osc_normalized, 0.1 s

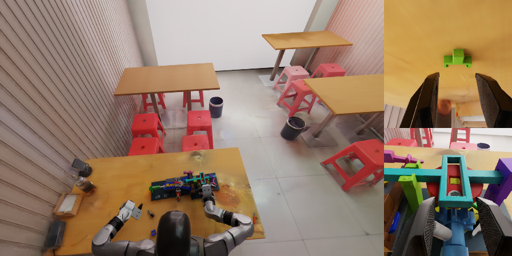R 342 -133 97, 96 8 -28, 9 -100 2, 38. L 242 343 53, 20 45 -87, -91 41 0, 35. Camera -74 -67 1085, 67 -2 -74, -6 -100 -3

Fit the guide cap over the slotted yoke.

[-0.021, -0.005, 0.012, 0.011, -0.004, -0.007, 0.11, 0.000, 0.000, 0.000, 0.000, 0.000, 0.000, 0.13]
